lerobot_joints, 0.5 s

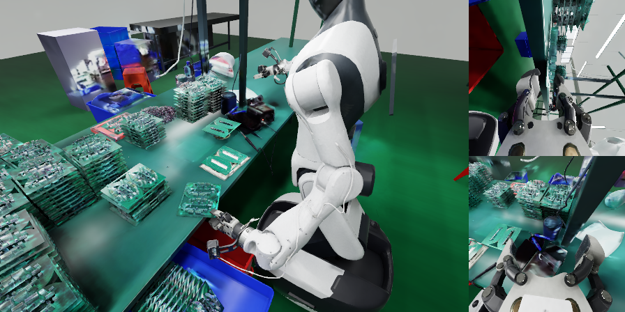R joints -87 -76 120 -127 -49 -26 61, 455 -337 278, 92 27 -29, 27 -96 -1, 120. L joints 113 -87 -133 -69 -26 -36 -65, 218 451 4, 98 -16 -9, 9 -1 100, 25. Camera -118 861 703, 40 -67 -62, -86 -51 0
{"right_j1.pos": -87.0, "right_j2.pos": -76.5, "right_j3.pos": 120.1, "right_j4.pos": -127.4, "right_j5.pos": -49.3, "right_j6.pos": -25.9, "right_j7.pos": 60.8, "right_grip.pos": 100, "left_j1.pos": 113.0, "left_j2.pos": -86.5, "left_j3.pos": -132.6, "left_j4.pos": -69.2, "left_j5.pos": -26.2, "left_j6.pos": -36.4, "left_j7.pos": -64.9, "left_grip.pos": 20}

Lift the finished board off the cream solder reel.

{"right_j1.pos": -87.0, "right_j2.pos": -76.5, "right_j3.pos": 120.1, "right_j4.pos": -127.4, "right_j5.pos": -49.3, "right_j6.pos": -25.9, "right_j7.pos": 60.8, "right_grip.pos": 100, "left_j1.pos": 113.3, "left_j2.pos": -86.2, "left_j3.pos": -133.2, "left_j4.pos": -68.7, "left_j5.pos": -29.4, "left_j6.pos": -37.3, "left_j7.pos": -67.4, "left_grip.pos": 0}
